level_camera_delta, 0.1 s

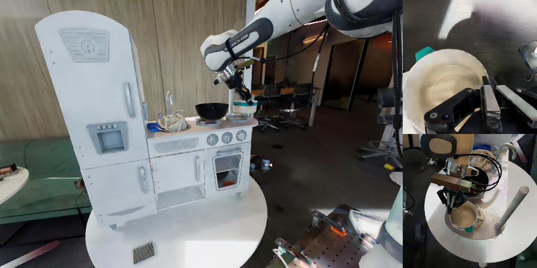R 234 120 796, 62 79 7, 14 -3 -99, 6. Camera 220, -1 32 95, 100 4 0

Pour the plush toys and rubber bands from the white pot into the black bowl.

R496508511504498497494
